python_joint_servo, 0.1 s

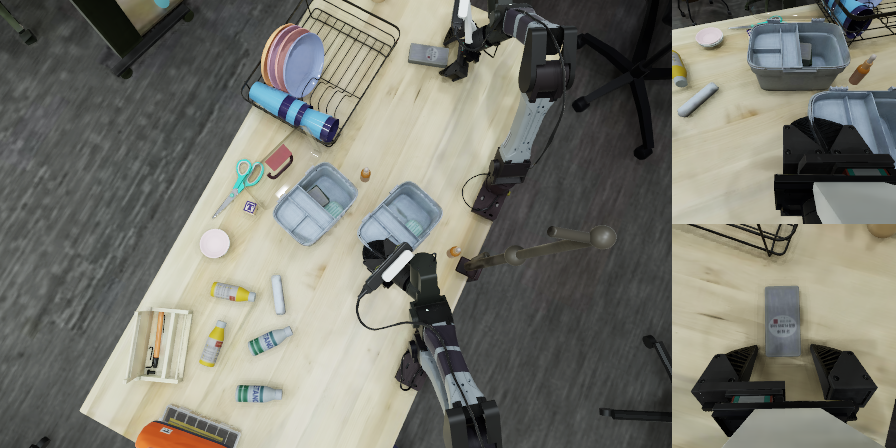R joints -61 116 74 -39 -36 -75, 290 -537 20, 58 18 -79, 29 -96 0, 90. L joints -53 51 14 1 -29 -19, 241 81 92, 82 -27 -51, -32 -95 -1, 4. Camera 239 257 1244, 9 -16 -98, -90 -45 -1
right.servo_j([-1.061, 2.024, 1.295, -0.678, -0.633, -1.303])
right.gripper.move(0.090)
left.servo_j([-0.921, 0.887, 0.244, 0.019, -0.508, -0.328])
left.gripper.move(0.004)

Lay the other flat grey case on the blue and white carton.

right.gripper.move(0.050)
left.gripper.move(0.000)
